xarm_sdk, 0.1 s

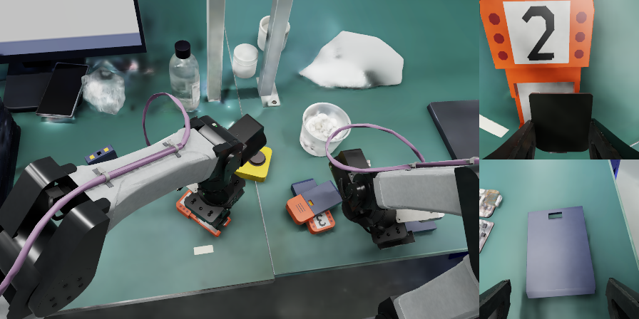R 208 -428 31, 2 -76 -65, -99 5 -9, 68. L 272 -55 34, -3 -6 -100, 69 -72 2, 36. Camera -1 -1 707, 49 -15 -86, -16 -98 8
right.set_servo_cartesian([208.4, -428.0, 31.3, -172.1, -48.9, -98.6])
right.set_gripper_position(646)
left.set_servo_cartesian([272.0, -55.4, 33.7, 178.7, 3.7, 43.7])
left.set_gripper_position(346)

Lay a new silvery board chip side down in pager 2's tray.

right.set_servo_cartesian([208.3, -428.0, 31.3, -172.1, -48.9, -98.6])
right.set_gripper_position(648)
left.set_servo_cartesian([270.5, -53.0, 28.4, 179.5, 3.4, 43.6])
left.set_gripper_position(295)
